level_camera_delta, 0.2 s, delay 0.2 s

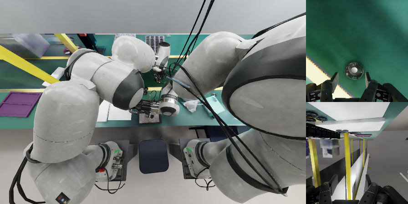R -180 540 235, -99 0 16, -16 -1 -99, 62. L 74 685 534, 0 100 0, 69 0 72, 60. Camera 718, 1 91 41, 100 -1 0

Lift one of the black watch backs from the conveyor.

R500500500500500500501 L501521505500500500501
